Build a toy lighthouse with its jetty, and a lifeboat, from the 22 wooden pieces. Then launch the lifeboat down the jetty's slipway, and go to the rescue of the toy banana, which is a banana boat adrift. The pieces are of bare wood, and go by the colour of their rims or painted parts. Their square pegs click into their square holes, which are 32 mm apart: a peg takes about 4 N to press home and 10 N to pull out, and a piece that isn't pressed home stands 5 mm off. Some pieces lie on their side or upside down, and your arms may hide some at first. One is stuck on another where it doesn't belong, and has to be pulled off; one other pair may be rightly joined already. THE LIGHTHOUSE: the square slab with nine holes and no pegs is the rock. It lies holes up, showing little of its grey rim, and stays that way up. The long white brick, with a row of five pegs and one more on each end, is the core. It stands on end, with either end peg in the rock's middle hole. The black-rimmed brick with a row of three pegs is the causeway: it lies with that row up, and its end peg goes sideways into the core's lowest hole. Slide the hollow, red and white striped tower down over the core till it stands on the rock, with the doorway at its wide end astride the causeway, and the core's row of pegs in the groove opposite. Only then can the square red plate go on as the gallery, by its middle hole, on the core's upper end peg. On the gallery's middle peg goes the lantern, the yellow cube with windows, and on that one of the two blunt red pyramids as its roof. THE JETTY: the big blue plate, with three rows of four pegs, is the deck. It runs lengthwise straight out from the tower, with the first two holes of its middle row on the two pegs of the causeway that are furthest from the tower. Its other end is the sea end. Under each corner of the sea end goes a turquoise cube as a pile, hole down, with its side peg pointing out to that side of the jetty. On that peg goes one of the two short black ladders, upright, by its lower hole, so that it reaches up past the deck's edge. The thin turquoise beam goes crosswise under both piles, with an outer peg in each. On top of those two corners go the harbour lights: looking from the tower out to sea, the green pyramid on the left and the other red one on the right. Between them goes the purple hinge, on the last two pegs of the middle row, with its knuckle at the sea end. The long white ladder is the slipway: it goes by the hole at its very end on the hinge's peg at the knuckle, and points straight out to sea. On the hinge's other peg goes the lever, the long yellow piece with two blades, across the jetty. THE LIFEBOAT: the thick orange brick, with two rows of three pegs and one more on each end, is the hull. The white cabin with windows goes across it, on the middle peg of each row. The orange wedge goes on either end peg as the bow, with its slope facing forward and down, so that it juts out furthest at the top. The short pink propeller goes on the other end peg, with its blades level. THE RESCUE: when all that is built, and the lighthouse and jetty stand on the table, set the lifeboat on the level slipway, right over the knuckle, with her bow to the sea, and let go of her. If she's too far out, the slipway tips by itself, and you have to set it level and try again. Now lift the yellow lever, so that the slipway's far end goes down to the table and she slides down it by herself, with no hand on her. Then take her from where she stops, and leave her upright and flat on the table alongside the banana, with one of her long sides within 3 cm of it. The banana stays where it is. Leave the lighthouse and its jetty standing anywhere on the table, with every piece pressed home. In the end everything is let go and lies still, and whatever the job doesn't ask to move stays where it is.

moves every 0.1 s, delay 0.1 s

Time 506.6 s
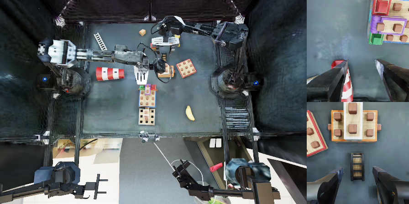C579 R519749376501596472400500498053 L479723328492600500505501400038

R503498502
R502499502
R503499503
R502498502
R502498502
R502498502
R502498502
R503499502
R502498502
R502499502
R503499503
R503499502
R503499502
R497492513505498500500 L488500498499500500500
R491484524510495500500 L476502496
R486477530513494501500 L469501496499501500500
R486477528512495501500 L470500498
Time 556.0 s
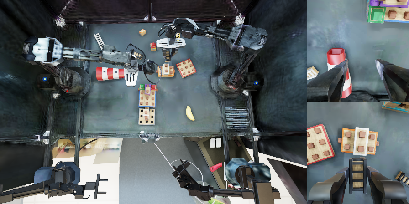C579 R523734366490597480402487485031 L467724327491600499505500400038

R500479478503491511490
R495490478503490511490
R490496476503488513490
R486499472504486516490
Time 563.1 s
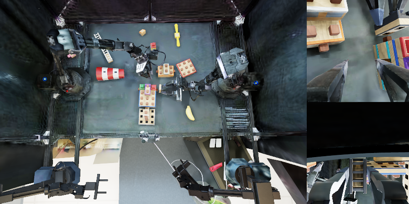C579 R510749326403525500499495400031 L496751335547573451484452414038

R498496502
R498496503
R498496503
R499496503
R499496503
R499496502
R499497503
R498500504501501500490
R497503505502502499490
R498504505502502499490
R498502502
R498503500501499499490
R497503500
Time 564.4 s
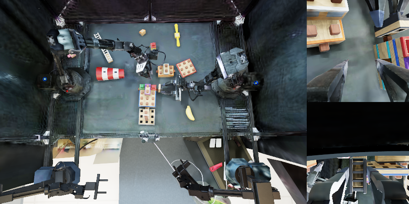C579 R509749326403525501498496400031 L496751335547573451485452414038

R498503501
R498503503
R497502502
R496502503
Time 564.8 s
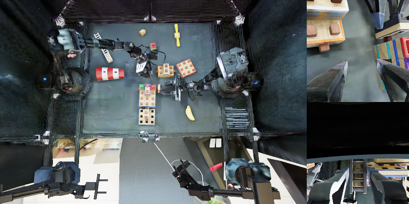C579 R509750326403526500499496400031 L496751335547573451485452414038

R496502501
R496502502
R497502502
R498503502
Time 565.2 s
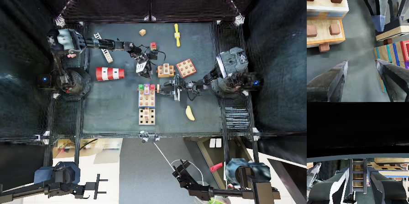C579 R507750326403526500499496400031 L496751335547573451485452414038

R498502502
R499502502
R499501501
R500502502
R499501502
R499502502
R499501502
R500501502
R500501503
R499502502
R500501503
R500502502
R500501503
R500502503
R500501502
R501502503500498500490
R502503504499496501490
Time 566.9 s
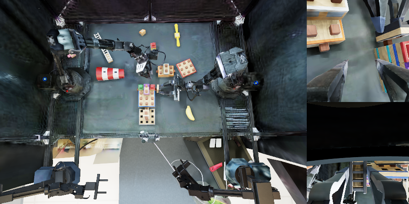C579 R507750326403526499500496400031 L496751335547573451485452414038

R502501505497497501490
R502498503497499501490
R502501500500500500490
R500502498502499500490
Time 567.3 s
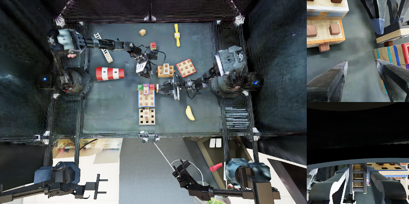C579 R506750326403524496503494400031 L496751335547573451485452414038

R500504499503499500490
R500504500504500500490
R499499502501501501490
R498496502498500501490
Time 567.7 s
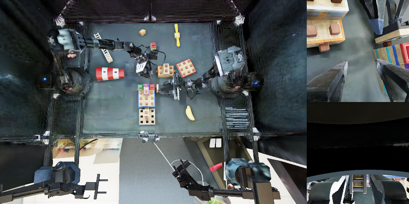C579 R506750326403525496503497400031 L496751335547573451485452414038

R497496501497500501490
R496495501496500501490
R497499501499501500490
R499502499502500500490
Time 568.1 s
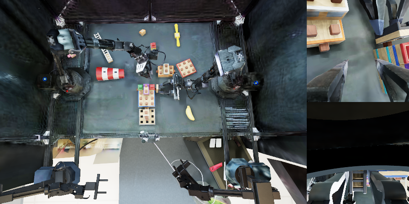C579 R506750326403525495503494400031 L496751335547573451485452414038

R499501498
R499502499503500500490
R499502500504500500490
R498499501501500501490
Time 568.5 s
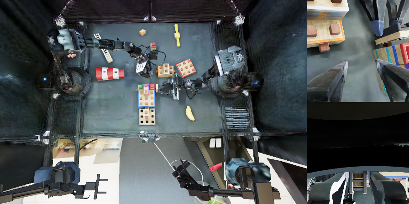C579 R506750326403525496503497400031 L496751335547573451485452414038

R497496501498500501490
R497496501
R498497501
R498497502
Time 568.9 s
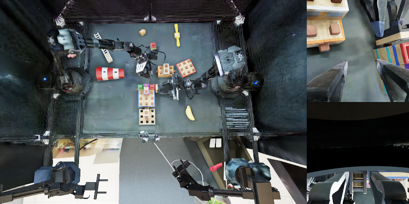C579 R505750326403525496503496400031 L496751335547573451485452414038

R498497501
R499496501
R499497501
R499497502
R498497501
R498496502
R498497501
R498497502
R499497502
R498497502
R498496501 L499501495502508502516
R498496501 L498501490503514504516
R499497502 L498501490505519506509
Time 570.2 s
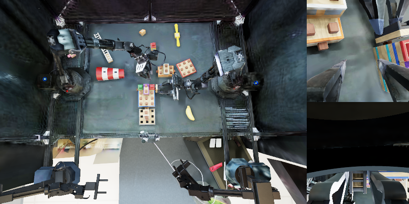C579 R505750326403525496503495400031 L494752335541575449480453414053

R499497502 L497502493507519506500
R498496500 L494505497508519508500
R498496502 L493505502508517508500
R498496502 L492506507509516509500
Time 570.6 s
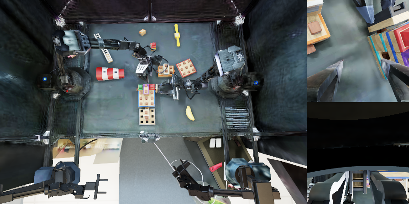C579 R505750326403525496503495400031 L489754334521582447465456417053

R499497501 L492505509510516510500
R498497501 L492505513512515511500
R499497500 L491505516513513511500
R498496501 L492503519513512511500
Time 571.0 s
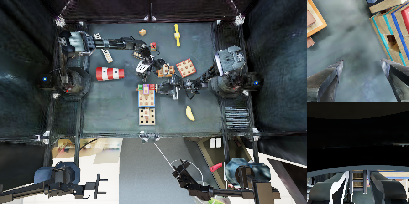C579 R505750326403525496503495400031 L484756339500590456456461419053

R498496500 L492501522514511511500
R499497500 L494498526515510511500
R499497501 L495497527516509511500
R498497501 L496495529517507511500
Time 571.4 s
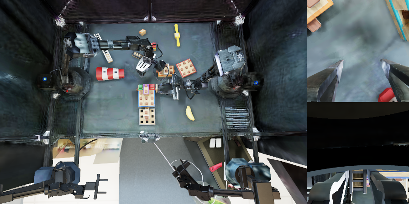C579 R505750326403525496503495400031 L479756348481594473451467419053

R498496501 L496493530517506511500
R498497502 L497490532518505510500
R499497501 L498488532518504510500
R499498501 L499485532519503509500
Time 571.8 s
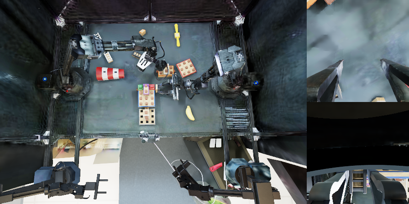C579 R505750326403525496503495400031 L476753359467594494450477417053

R499497501 L499484532520502509500
R499496501 L500481531520500508500
R499497502 L500478530520500508500
R498496501 L499486524516499505500
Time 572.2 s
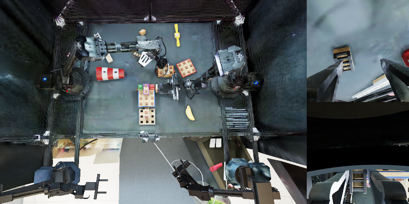C579 R505750326403525496503495400031 L475747370455588515450489414053

R499497501 L498493518511499503500
R499497501 L499500512507499502500
R499497501 L498500511505499501500
R499497501 L498500510505499500500
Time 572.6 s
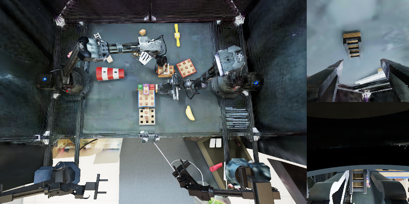C579 R505750326403525496503495400031 L473746374452585523451495413053

R499497501 L498500510505499500500
R498496501 L496502510505499501500
R498496501 L496501509503499501500
R499498502 L498501506
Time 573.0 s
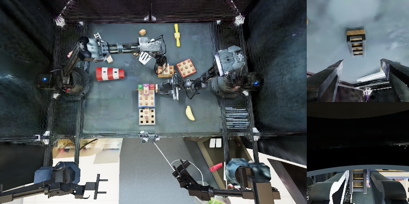C579 R505750326403525496503495400031 L473746376451583526451498413053

R498496500 L498500505
R499497501 L499500505
R499497501 L498499505
R499498502 L499499505
R499497501 L498499506
R499497502 L499500504
R499497501 L499499505
R499497501 L499498505
R499497501 L499499505
R499497501 L499500505
R499497501 L498499505
R499497501 L499499506
R499497501 L498499504
R499497501 L498499505
R499497502 L499498505
R498496501 L499499504
R499498502 L499499505
R499498502 L499500505
R499497501 L499499505
R498496500 L498499505
R499497501 L499499505
R499497501 L499499505
R499497501 L499499505
R499497501 L498499505
R498497500 L499499505
R499497501 L499499505
R499498500 L499498504
R499498501 L499499505
R499498501 L496509510502497500500
R499497501 L493516513503495500500
R499497501 L492520515503494500500
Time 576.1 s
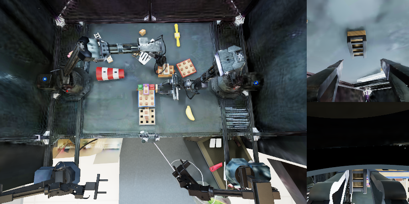C579 R505750326403525496503495400031 L472749377451583526452499412053

R498496500 L491517514503495500500
R499497501 L491515512502497500500
R498496500 L492511509
R499497500 L493509509
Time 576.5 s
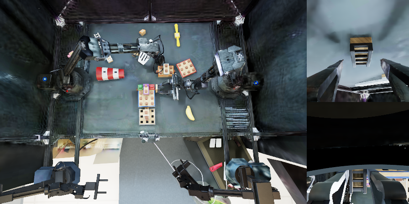C579 R505750326403525496503495400031 L470755379450583525455500411053

R499497501 L494506508
R499497501 L495506507
R499497501 L495506507
R499497501 L494506508
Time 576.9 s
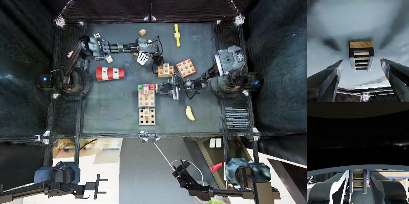C579 R505750326403525496503495400031 L468757379450583525455500411053

R498497501 L495505507
R500498501 L496503507
R499497501 L497501506
R499497501 L497500506501499500466
